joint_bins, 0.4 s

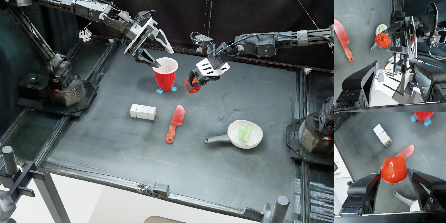R joints -1 -7 23 0 37 37, -3 -30 187, 0 58 -81, 81 -48 -34, 52. L joints 0 -26 32 1 28 -91, -10 73 283, -1 -83 -56, -1 -56 83, 66. Camera -858 -157 931, 68 18 -71, 25 -97 0

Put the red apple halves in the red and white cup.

130 124 129 125 109 79 43 128 128 128 128 128 128 255
